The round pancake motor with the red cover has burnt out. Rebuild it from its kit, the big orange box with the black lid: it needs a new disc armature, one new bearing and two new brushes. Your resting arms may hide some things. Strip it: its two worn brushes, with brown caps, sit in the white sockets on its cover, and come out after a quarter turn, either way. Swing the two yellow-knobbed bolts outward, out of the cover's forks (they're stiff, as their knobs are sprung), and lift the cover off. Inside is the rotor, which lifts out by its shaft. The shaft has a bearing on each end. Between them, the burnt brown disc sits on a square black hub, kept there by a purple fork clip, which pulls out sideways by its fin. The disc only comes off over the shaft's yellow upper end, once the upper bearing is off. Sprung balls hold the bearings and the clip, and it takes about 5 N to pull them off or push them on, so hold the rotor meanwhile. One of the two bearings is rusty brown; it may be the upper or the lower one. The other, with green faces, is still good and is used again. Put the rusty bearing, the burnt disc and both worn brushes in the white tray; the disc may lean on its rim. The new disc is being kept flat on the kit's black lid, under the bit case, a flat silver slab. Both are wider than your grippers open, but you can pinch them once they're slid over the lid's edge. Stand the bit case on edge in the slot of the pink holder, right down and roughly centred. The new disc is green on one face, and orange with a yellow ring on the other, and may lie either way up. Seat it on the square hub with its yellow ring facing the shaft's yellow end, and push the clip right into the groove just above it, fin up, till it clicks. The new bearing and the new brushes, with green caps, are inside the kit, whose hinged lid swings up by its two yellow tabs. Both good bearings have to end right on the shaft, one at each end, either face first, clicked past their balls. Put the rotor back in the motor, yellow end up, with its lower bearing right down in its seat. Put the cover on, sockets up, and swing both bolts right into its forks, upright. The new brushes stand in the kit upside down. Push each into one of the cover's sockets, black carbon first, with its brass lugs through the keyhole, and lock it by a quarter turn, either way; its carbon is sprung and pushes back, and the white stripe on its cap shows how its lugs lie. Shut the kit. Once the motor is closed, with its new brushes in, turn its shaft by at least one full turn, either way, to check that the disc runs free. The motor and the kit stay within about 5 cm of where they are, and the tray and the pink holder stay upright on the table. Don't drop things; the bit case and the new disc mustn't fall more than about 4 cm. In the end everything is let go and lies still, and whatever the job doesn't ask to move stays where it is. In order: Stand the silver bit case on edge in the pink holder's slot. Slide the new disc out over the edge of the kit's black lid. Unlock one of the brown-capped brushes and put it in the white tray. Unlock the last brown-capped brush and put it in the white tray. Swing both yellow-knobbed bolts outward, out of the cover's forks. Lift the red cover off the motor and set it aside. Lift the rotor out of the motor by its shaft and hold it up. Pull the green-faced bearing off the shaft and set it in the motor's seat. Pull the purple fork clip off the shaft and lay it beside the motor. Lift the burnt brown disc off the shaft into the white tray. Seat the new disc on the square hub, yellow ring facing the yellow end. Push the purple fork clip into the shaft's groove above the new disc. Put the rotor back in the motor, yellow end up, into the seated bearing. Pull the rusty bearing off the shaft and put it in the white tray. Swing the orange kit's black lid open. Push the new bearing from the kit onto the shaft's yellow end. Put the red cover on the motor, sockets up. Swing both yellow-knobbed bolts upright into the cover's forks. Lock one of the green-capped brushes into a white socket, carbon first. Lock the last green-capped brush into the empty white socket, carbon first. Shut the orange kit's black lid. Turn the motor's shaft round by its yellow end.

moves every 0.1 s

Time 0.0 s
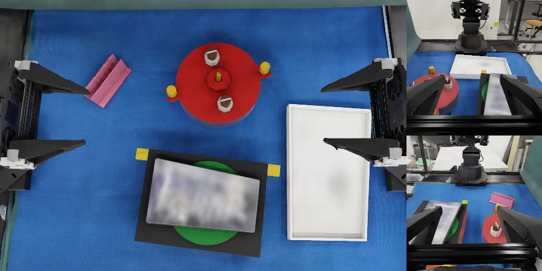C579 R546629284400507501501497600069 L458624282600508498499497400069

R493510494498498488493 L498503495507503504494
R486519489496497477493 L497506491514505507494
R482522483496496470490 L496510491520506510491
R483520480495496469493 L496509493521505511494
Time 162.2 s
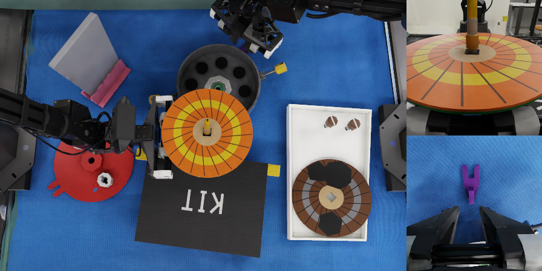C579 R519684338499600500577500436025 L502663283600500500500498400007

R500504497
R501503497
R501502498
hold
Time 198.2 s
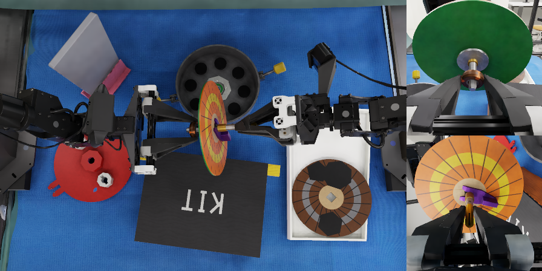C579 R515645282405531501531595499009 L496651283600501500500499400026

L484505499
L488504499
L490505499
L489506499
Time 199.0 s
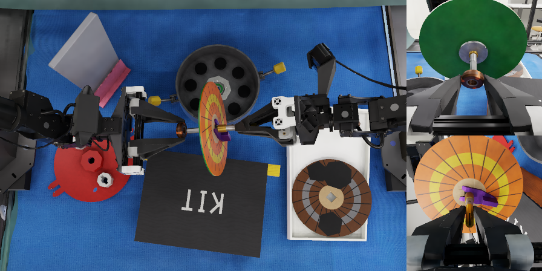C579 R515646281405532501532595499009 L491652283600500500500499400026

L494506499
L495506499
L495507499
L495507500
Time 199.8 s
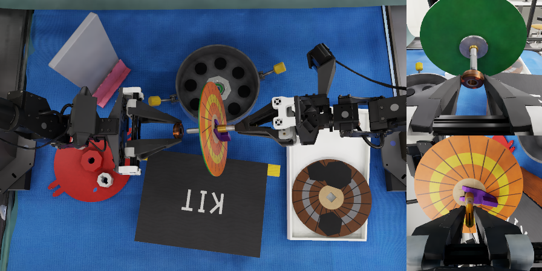C579 R515646281405532501532595499009 L489654283600501500500499400026

hold
L488501499
L477501499
R495499504504499494492 L470499500
R491500507508498488492 L468498500
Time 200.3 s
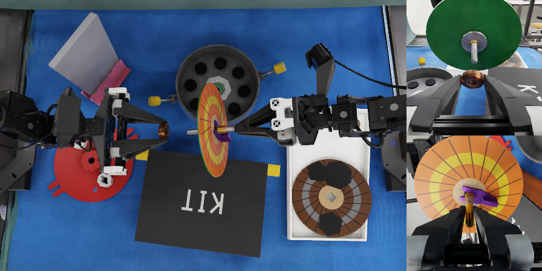C579 R515646281407536500536593502009 L481654283600502500500499400026

R490499510510498484492 L467498500
R491499513511498483492 L467500500
R492500514509497483492 L479500500
R493500514509496482492 L490501500
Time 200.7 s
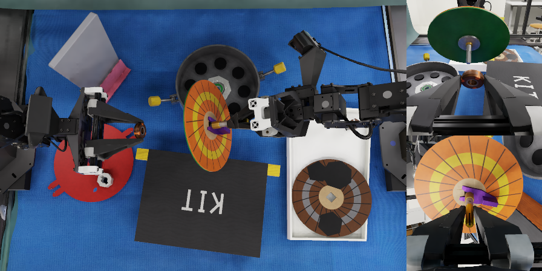C579 R512647284416555502554582517009 L472654283600501500500499400026

R494499516508495482492 L497501500
R494499516507495482492
R494499517506494482492
R494498518506493482492
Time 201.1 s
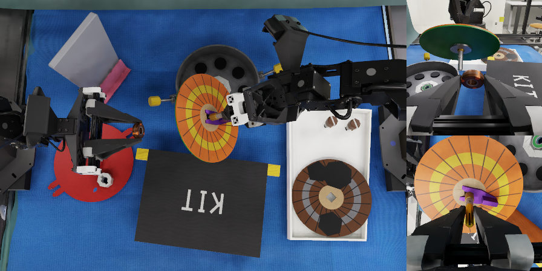C579 R511648289431572502569565531009 L472654283600501500500499400026

R494497519505493483492
R495498520505492483492
R495497520504491483492
R497497521504491483492
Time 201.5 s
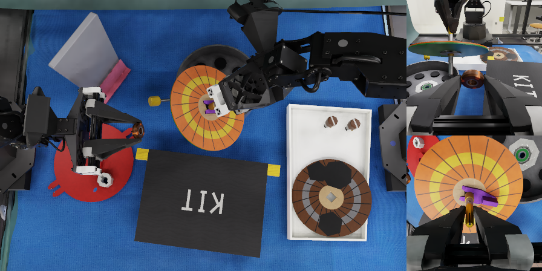C579 R509649295448586500577546544009 L472654283600501500500499400026

R497496521504491484492
R498496522504491484492
R499496522504491483492
R499495522504490483492
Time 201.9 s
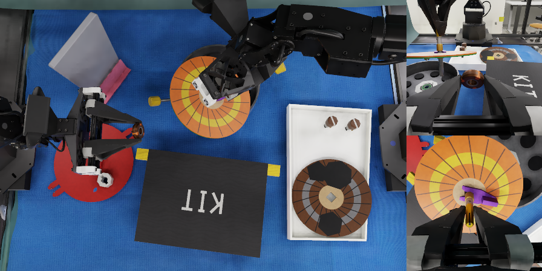C579 R508649301468595498578527557009 L472654283600501500500499400026

R499494523504490484492
R499494522504490484492
R500494523504491484492
R500494523504490484492
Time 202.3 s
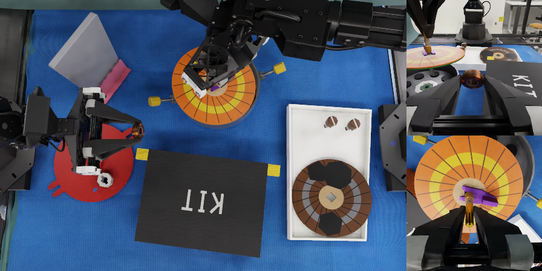C579 R508650308489599500572508569009 L472654283600501500500499400026

R501498520503492487492
R502504517502495489492
R502507511502498494492
R503508507501500497492
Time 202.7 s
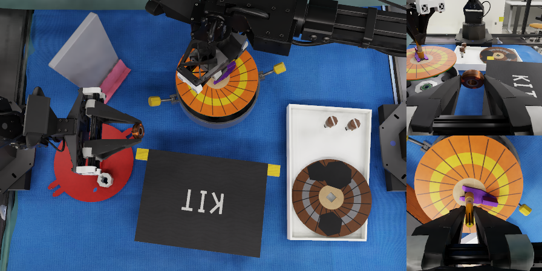C579 R507653312501600502566498575009 L472654283600501500500499400026

R503507504
R504507504
R505506503
R504505504
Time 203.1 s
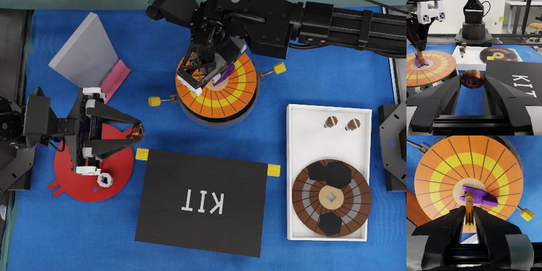C579 R507657312501600502566498575009 L472654283600501500500499400026

R504506504
R503505503
R503504503
R504501504
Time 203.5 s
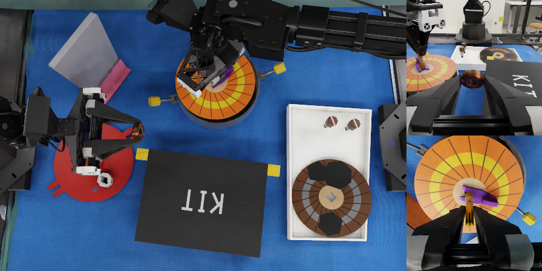C579 R507660312501600502566498575009 L472654283600501500500499400026

R504498504
R504497504
R505497503
R505497504
R505496503
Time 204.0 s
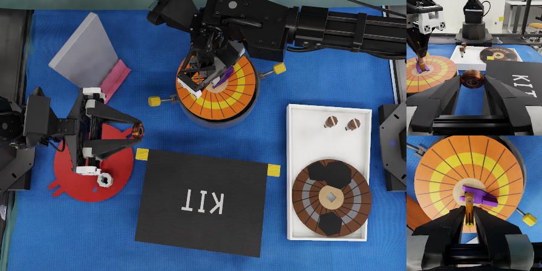C579 R507660313501600502566498575009 L472654283600501500500499400026

R504495503
R502495502
R501495500
R500496500
R501496500
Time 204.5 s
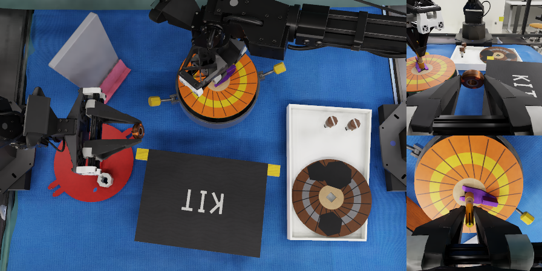C579 R508660313502600502566497575009 L472654283600501500500499400026

R499496500
R500497500
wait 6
R501500500
R503500500
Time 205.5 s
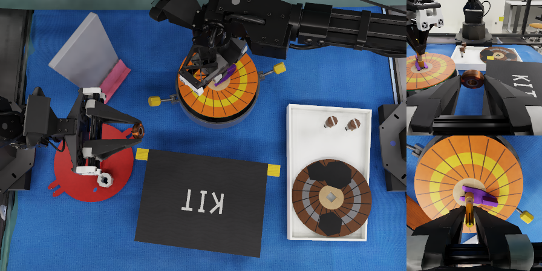C579 R508659313501600502567498574009 L472654283600501500500499400026

R502504500
R502507500
R501510500
R500509500
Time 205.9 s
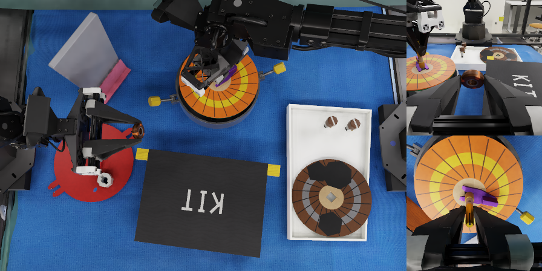C579 R509660313501600502567498574009 L472654283600501500500499400026

R500510500
R501512500
R501512500
R501513500
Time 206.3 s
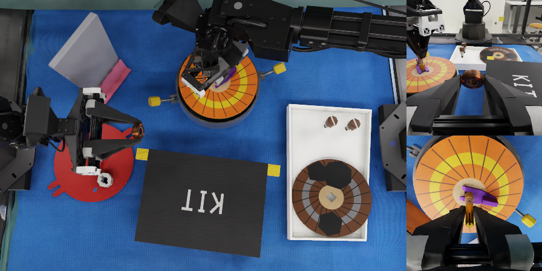C579 R508662313500600502567498574009 L472654283600501500500499400026

R501514500
R501513500
R501514500
R501516500
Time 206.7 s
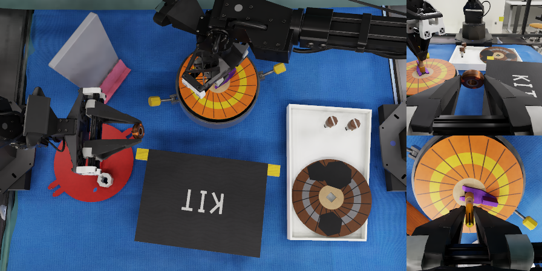C579 R508663313499600503567498575009 L472654283600501500500499400026

R501516500
R501518499
R501519500
R501518499
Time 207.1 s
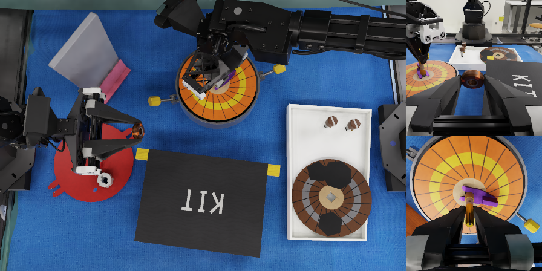C579 R508665313499600503567499574009 L472654283600501500500499400026

R501518500
R501518500
R501518499
R501518499
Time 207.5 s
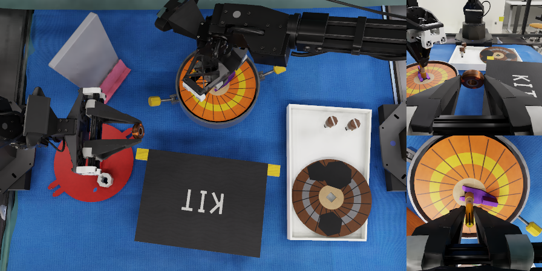C579 R508667313499600503567499574009 L472654283600501500500499400026

R501519499
R502517499
R502515499
R501513499
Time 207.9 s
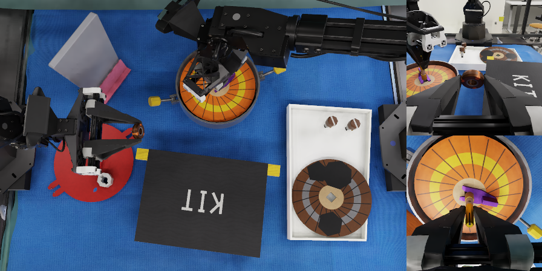C579 R508669313499600503567499574009 L472654283600501500500499400026

R501513499
R501513499
R501513499
R501509499
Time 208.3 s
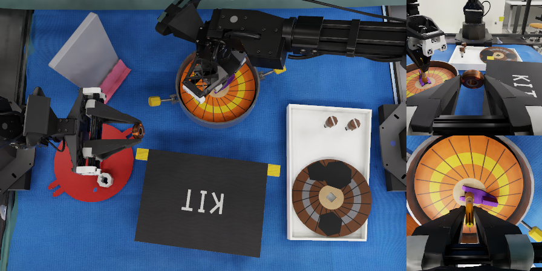C579 R508671313500600503567498574009 L472654283600501500500499400026

R502505499
R500500500500500500492
R500500500
R500500500
R500499500
hold
R500501500
R500504500
R500506500
R500508500500500499492
R501508500
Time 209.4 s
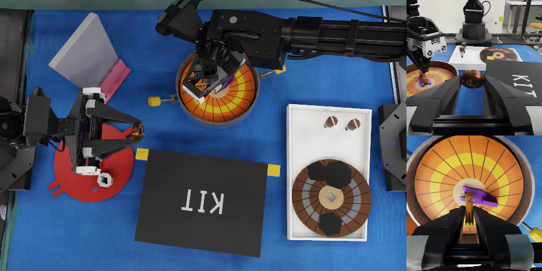C579 R508671314500600503567498574009 L472654283600501500500499400026

R500507500
R501507500
R501507500
R500506500
R501507500
R500507500
R500507500
R500506500
R501508500
R501508500500500498518
R501508500500499498518
R500505500500499499513
hold
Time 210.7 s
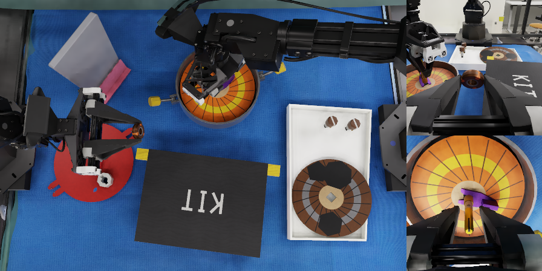C579 R508674314502600503567497574025 L472654283600501500500499400026

R499498499
R500498499
hold
R499481500500500501500
R498463501501500502500
R504452504500495504500 L525509500501500507490
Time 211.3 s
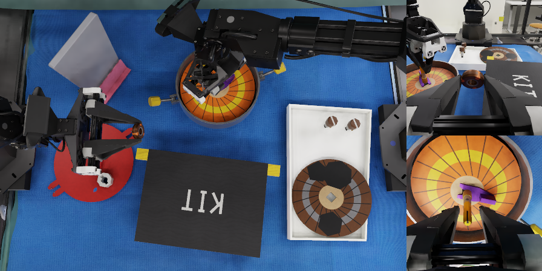C579 R509669313503600502566496575025 L472655283600503500500499400026

R512448509500490506500 L551518501500500515490
R526452515499481507500 L567519501500500520490
R538458521498476508500 L570515501500500521490
R543467524498473508500 L570512502500500522490
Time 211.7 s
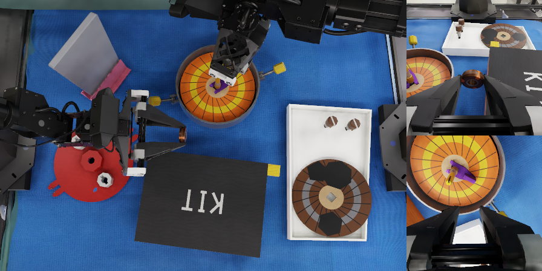C579 R519654319495600501543501590025 L493663283596528500500499400026

R545473524499473508500 L571510503500500521490
R543477521500474509500 L569509504500500521490
R542479520500474509500 L568508503500500522490
R542480518500475509500 L566507503500500522490
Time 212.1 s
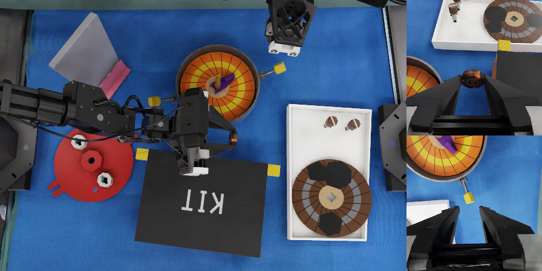C579 R535647328486599497508504600025 L516670283583555500500499400026

R543480517500476509500 L564506504500500521490
R542481515500476509500 L561503503500500519490
R542482514500477509500 L560499504500500518490
R541485513500477508500 L556496504500500515490
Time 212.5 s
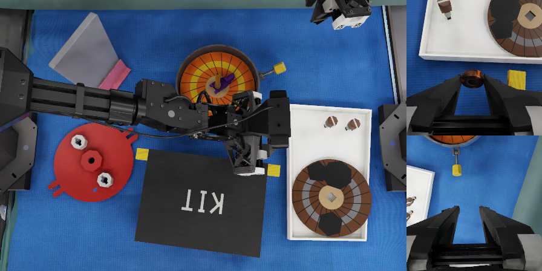C579 R550640335478597494475501597025 L536677283564577500500499400026

R540487512500477508500 L552494504500500513490
R524493507499486506500 L546492504500500510490
R510497502498496503500 L541490504501499509490
R500500497 L532491504501499506490
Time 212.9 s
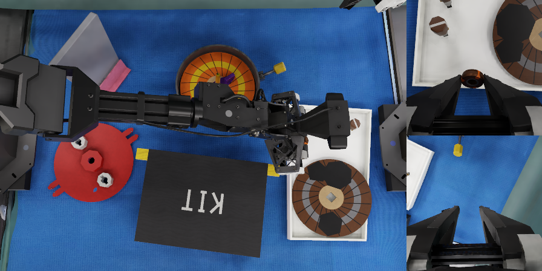C579 R559637339474596491460498592025 L550682284549587500501500400026

R498501496 L524492503500500504490
R497501497 L515498502
R498501497 L510500502500500498490
R498501498 L508502501501500497490
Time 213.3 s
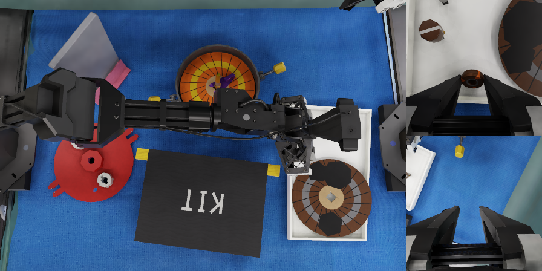C579 R559637339473596490460498592025 L553690284543590500501499400026

R498501499 L508501501501500496490
R499502499 L509494501501500495490
R499501499 L508494503500500495490
L505495501500500497490
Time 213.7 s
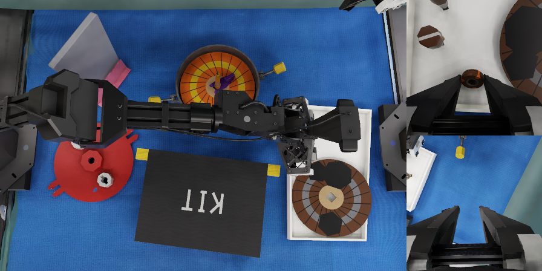C579 R559637338473596490460499592025 L555691284546589500501500400026

L503494502
L502495501
L501495502
L501495502
L501495502
L501495502
L502494501
L501495502
L501495502500500499514
L501495502500500499512
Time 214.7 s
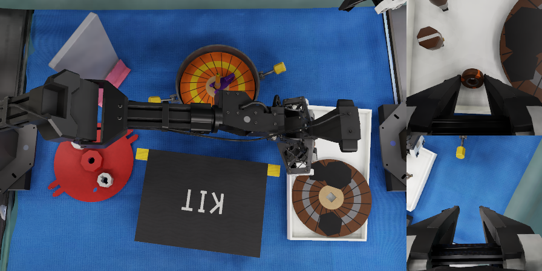C579 R559638338473596489460499592025 L555692284546589500501499400032

L501495501500500499510
L502491503
L502491504
L502491503
L503472503501500497500
L505453503501500496500
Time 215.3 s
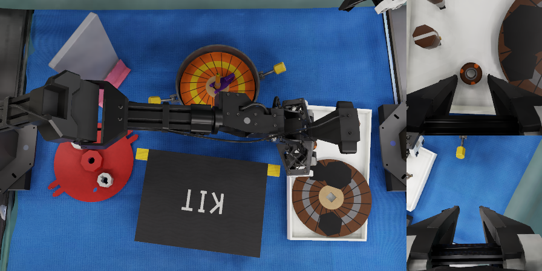C579 R559638338473596489460499592025 L554692284545589500501499400037

L501443501499498496500
L500434499497497494500
L491432495493493491500
L479440490489490490500
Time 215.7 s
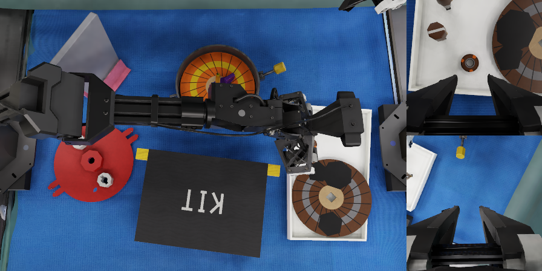C579 R559638338473596489460499592025 L550681283546589498506494400037

L468447491487487489500
L460453493486485488500
L452460497485484488500
L447466499484483488500
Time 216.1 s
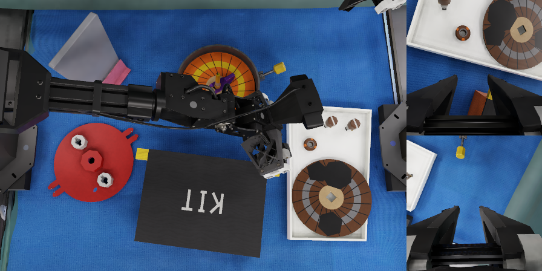C579 R559638338473596489460499592025 L535671280555583492522476406037

L442472499484481487495
L439476498484480486495
L438477492484479484500
L438478486484479483500
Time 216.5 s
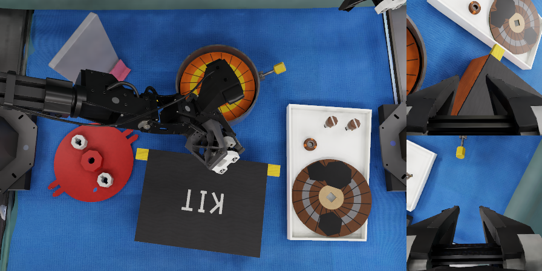C579 R559638338473596489460499592025 L513666280569572492540453421033

L438479477485481482500
L438480473486482483500
L437483475486483484500
L436487477486484485500
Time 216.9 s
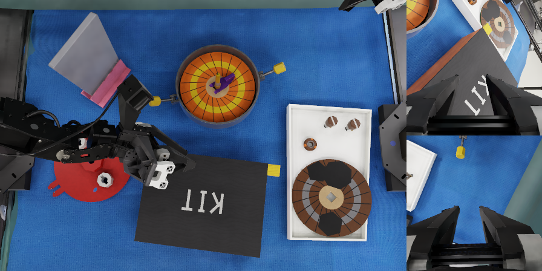C579 R559638338473596489460499592025 L491660271583556497544432441033

L434492485485484486500
L433498489485485488500
L436506500482485489500
L440514509480485491500
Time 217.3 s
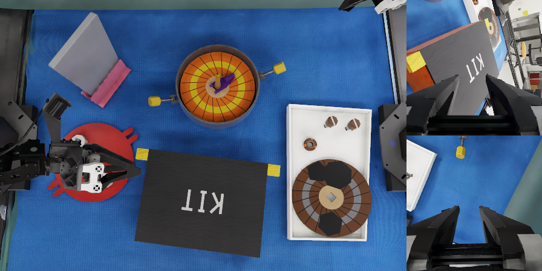C579 R559638338473596489460499592025 L467659269591542503541414469033

L455524519482487495500
L467531522484488499500
L478537524486489504500
L484540523487490508500
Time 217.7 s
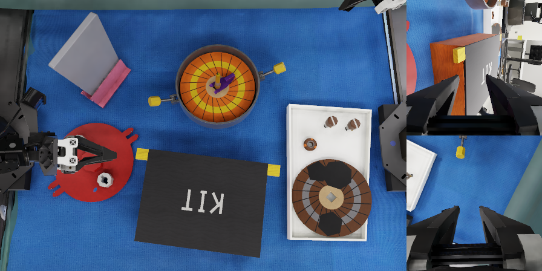C579 R559638338473596489460499592025 L456669277590542508542409499033

L500536516491493507500
L513530507496497505500
L513519500
L509508497
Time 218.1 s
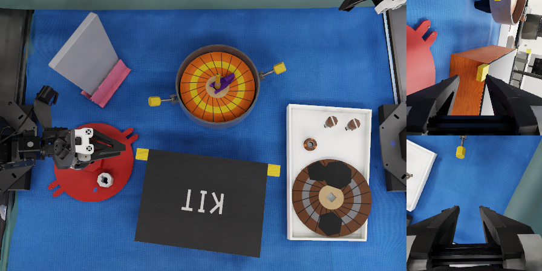C579 R559638338473596489460499592025 L458677280587548510547412507033

L504504497
L503502498
L503502497
L502502498
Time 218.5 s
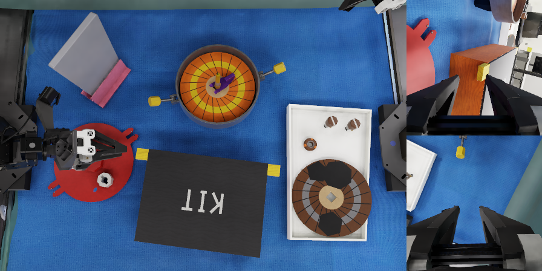C579 R559638338473596489460499592025 L459678280587548509547412507033

L501502499
hold
hold
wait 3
L507500499500500500495
